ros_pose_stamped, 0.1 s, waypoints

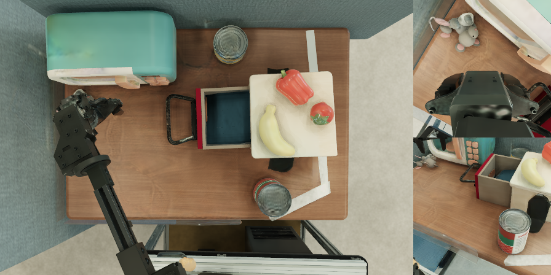R 354 216 99, 1 0 -100, 65 -76 1, 55. Camera 349 14 769, -3 2 -100, 4 -100 -2
pose: {position: {x: 0.3538, y: 0.2161, z: 0.0990}, orientation: {x: 0.937, y: 0.349, z: 0.002, w: 0.003}}
gripper: {position: 0.0554}

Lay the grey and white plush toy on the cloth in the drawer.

pose: {position: {x: 0.3632, y: 0.2427, z: 0.0812}, orientation: {x: 0.905, y: 0.426, z: -0.001, w: 0.000}}
gripper: {position: 0.0558}
